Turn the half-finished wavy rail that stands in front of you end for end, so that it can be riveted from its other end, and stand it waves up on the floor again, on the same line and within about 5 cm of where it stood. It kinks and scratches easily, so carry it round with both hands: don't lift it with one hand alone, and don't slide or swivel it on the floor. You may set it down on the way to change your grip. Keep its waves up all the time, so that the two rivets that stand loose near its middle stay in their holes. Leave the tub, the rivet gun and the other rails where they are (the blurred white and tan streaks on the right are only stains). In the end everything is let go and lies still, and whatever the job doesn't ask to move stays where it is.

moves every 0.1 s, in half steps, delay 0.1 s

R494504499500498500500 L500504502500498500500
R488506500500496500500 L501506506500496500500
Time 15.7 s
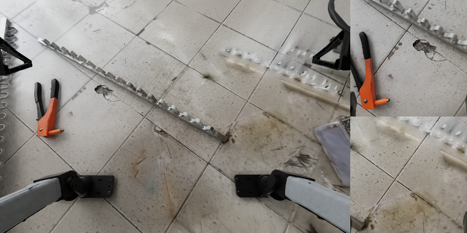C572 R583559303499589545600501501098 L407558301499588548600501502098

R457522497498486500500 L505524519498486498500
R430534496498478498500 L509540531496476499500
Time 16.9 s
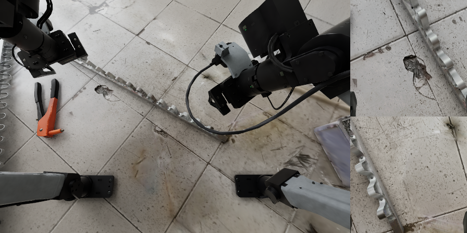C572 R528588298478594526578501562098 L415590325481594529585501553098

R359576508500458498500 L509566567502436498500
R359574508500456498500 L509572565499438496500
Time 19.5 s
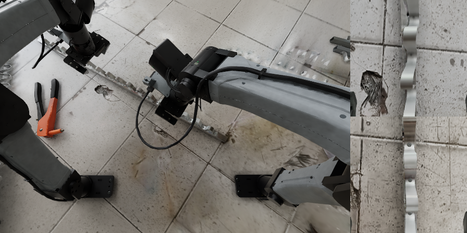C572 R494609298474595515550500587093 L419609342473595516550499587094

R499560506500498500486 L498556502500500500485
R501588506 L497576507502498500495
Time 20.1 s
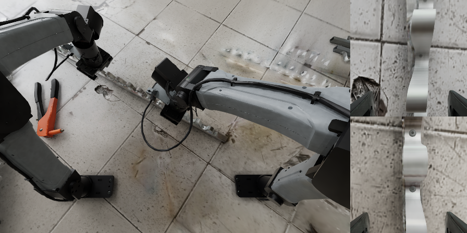C572 R494624298476596512548501588064 L419623339473595514550501587064

R495530509505500505485 L499538518506500499484
R499522508505502503489 L498528514504500499489
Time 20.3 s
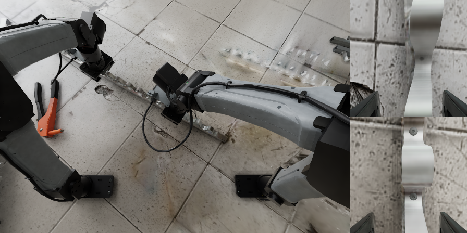C572 R493627298475596513548501588054 L419627340473595515550500587054

R503516506502502502494 L498522511502500500495
R507514503 L497520507
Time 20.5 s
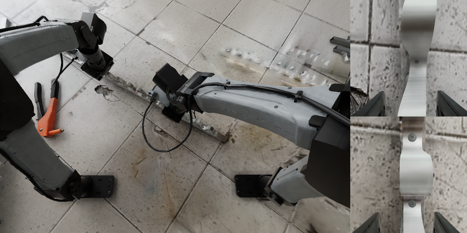C572 R493628299474596514548501588046 L419627341473595517550499587046

R508514501 L496520503
R510514498 L496520501
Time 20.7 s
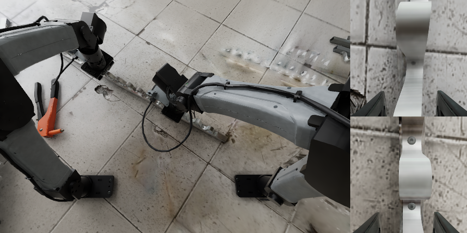C572 R492628299473595514548500588046 L419627342474595518550498587046

R510514498 L496520499
R510512498 L496520499
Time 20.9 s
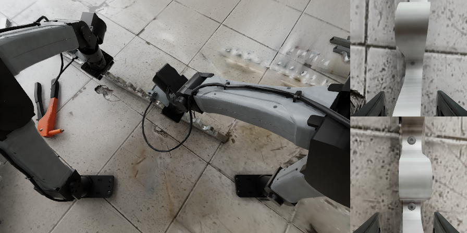C572 R492628299473595514548500588046 L419628342474595518550498587046

R506508501 L498518498
R505504503 L498510498
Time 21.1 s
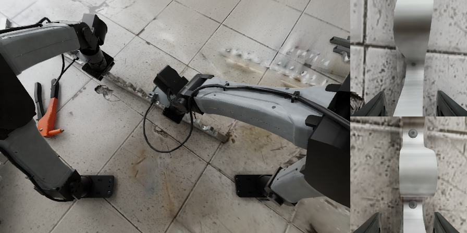C572 R493629299474596514548501588046 L419629342473595517550499587046

R503502504
R504502501
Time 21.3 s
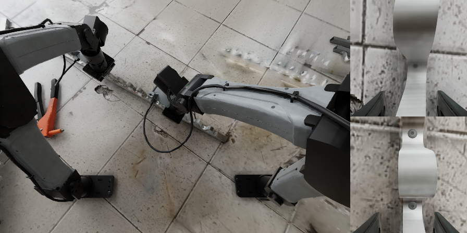C572 R493630299474595514548501588046 L419630341473595516550499587046

hold
hold
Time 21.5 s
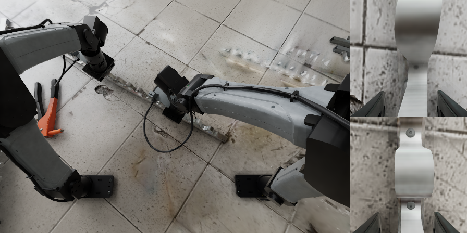C572 R493630299474595514548501588046 L419630342473595516550499587046

hold
hold
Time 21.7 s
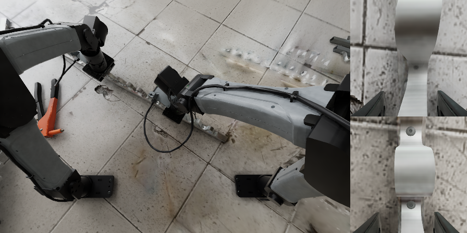C572 R493630299474596514548501588046 L418630342473595516550499587046

R500498502500500500493 L500498500500500500493
R500498502500500500493 L500498500500500500493
R500498500500500500486 L500498500500500500486
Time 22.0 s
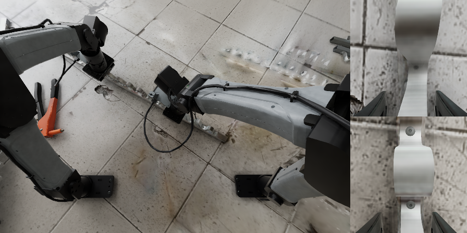C572 R493630299474596514548501588041 L418630342473595516550499587041

R500498500500500500486 L500498500500500500486
R500498500500500500486 L500498500500500500486
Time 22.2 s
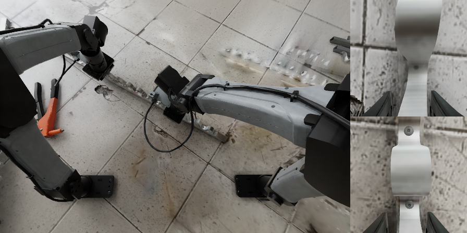C572 R493630299474596514548501587031 L418630342473595516550499587031

R500498500500500500486 L500498500500500500486
R498498498500500500486 L500498500500500500486
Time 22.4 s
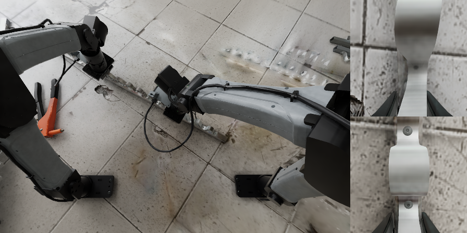C572 R494630299474596514549500587021 L419630342473595516550499587022

R497498496500498500488 L500498500500500500488
R497498496500498500493 L500498500500500500493
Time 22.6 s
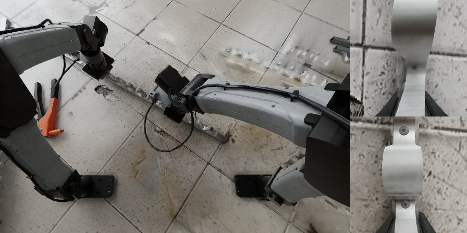C572 R494630299474596514549500587019 L419630342473595517550499587019

R498498498500498500493 L500498500500500500493
R498478498500498500493 L500476500500500500493
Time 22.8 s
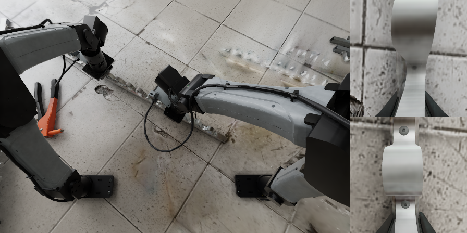C572 R494630299474596514549500587019 L419630342473595517550499587019

R500456498 L500454500
R498424500 L500424500
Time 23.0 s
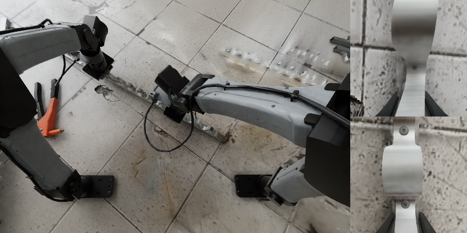C572 R494630299474596514549500587019 L418630341473595516549499587019

R498398500 L503396504
R504392487502506502490 L517388505502508500490
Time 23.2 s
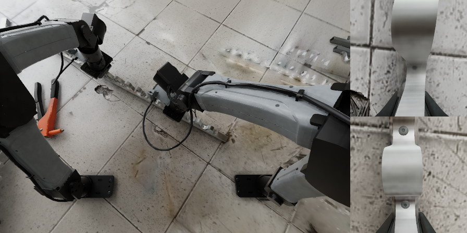C572 R493626299475596513549501587019 L418627341473595514549501587019

R509396472502510502490 L527388504504512499490
R516418437502526502490 L558410504504528499490
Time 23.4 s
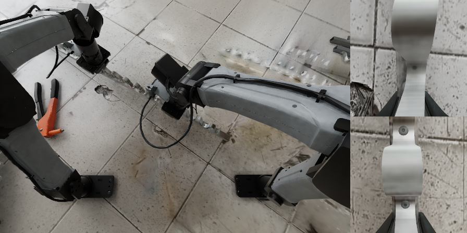C572 R493620299475596513550502586019 L419621342473595514550501586019

R517438408502538502490 L584430504504540499490
R515460384502552502490 L613450507506554499490
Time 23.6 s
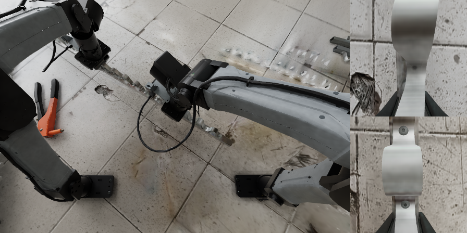C572 R494614294475596514556502583019 L423616342474595515556502583019

R512472376504562501490 L634462512506562499490
R503480384506566501490 L644464514510566496490
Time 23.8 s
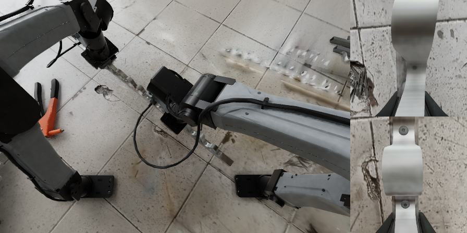C572 R495612284478596516567503574019 L431614342477596517567503574019

R498484393508568499490 L653466517510568496490
R494490406506568497490 L660474512510568496490
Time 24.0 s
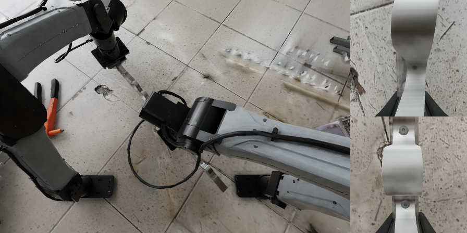C572 R495611274481596520579503562019 L441613342480596521579503562019

R493494412506570497490 L669480506507570495490
R489494421504568497490 L674488495505570493490
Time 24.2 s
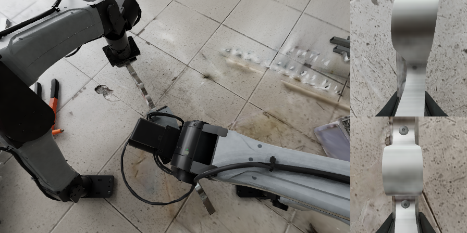C572 R493610266484596524588503547019 L452611342484595526588503547019

R482494430503570495490 L675488489503570493490
R480494441503568495490 L673488479503568493490
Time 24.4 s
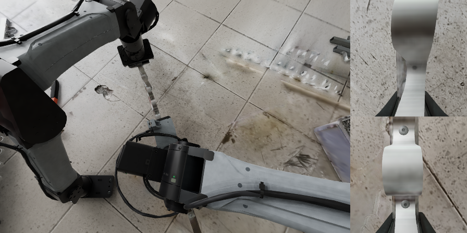C572 R492610259489596526595502530019 L465611341489595528595503530019

R481494448503568495490 L676486470503568493490
R486496456503564495490 L673488457503566493490
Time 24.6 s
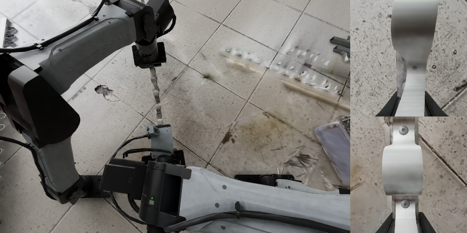C572 R489610254494596528599502512019 L477612340494595529599503512019

R489496461503564493490 L674486448503564493490
R495504470503556493490 L657494445503558493490
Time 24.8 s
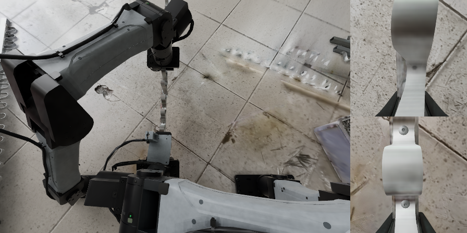C572 R486610250499596528600502495019 L489612336499596530600502495019

R500512476503550493490 L641500446503552493490
R506528485503534493490 L600518457503536493490
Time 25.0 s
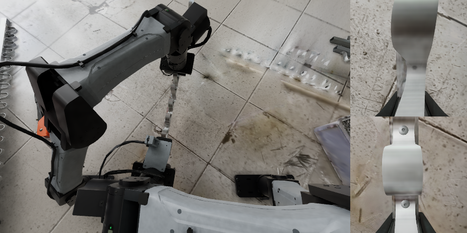C572 R484611248504596528598502480019 L501612332504596529598502480019

R509540492503524493490 L572530470501524494490
R512554498503512493490 L544546484501514494490
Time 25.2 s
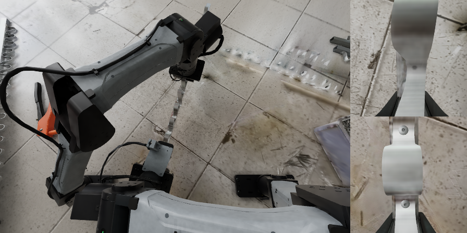C572 R484613246507596528596502471019 L508614329507595529596502471019

R512564500501506494490 L527558493501508494490
R512568502501504494490 L521564494501506494490
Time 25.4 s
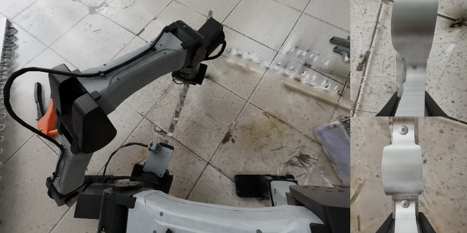C572 R484617246507596528595502469019 L509618328508595529595502469019

R512564502501504494490 L522556498501506494490
R513554504503502493490 L525542502503506493490
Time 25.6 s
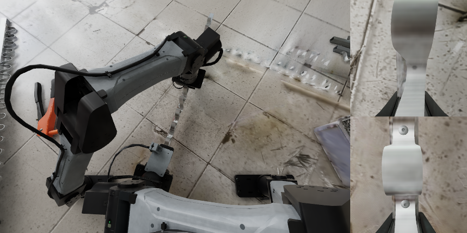C572 R484622245507596527595501469019 L509624328508596528595502469019

R515548504503502493490 L524536500503506493490
R515544504503502493490 L522532498503506493490
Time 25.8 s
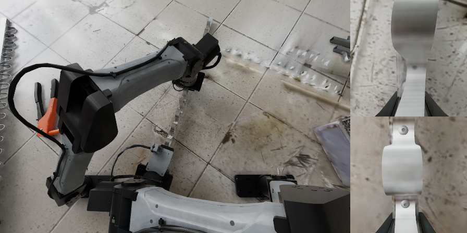C572 R484626245507596527595501469019 L509628328508596528595502469019

R515540504503502493490 L520528499503504495490
R512532502 L520526497501506496490
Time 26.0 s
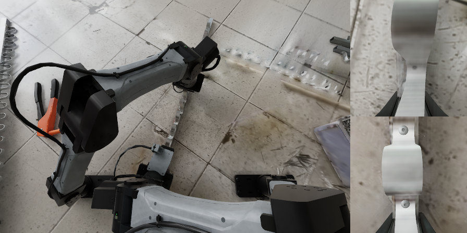C572 R484629246508596528595501469019 L510630328508595529595501469019

R510526500 L517526495
R510510498499502496540 L517512493500506498540
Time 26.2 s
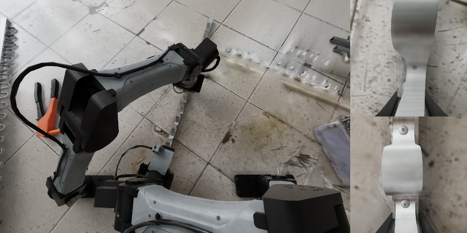C572 R484630246509596528595501469019 L510630328509595530595501469019

R510500498499502496540 L517500493500506498540
R512488500501502496540 L517490493500504498540
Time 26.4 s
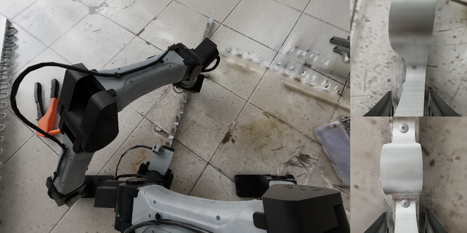C572 R484630246508596528595501469045 L510630328509595530595501469045

R512476502501502496520 L517480493499504496521
R512444502503502495513 L520446497501504496513
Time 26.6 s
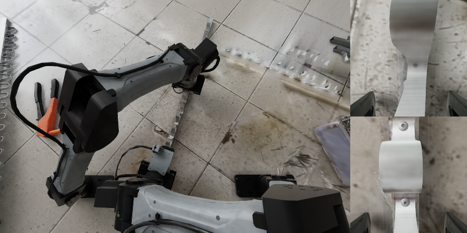C572 R484630245508596527595501469070 L509630328508595529595502468070

R511410502 L520416499501504496500
R509384505 L518392497501504494500
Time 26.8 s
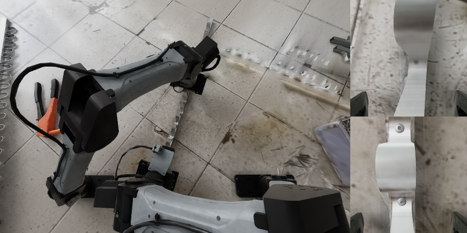C572 R484629245510596527595499469077 L510627328508596529595502468077

R518372509 L511388492501506496500
R551378526501498496500 L481402473498510498500
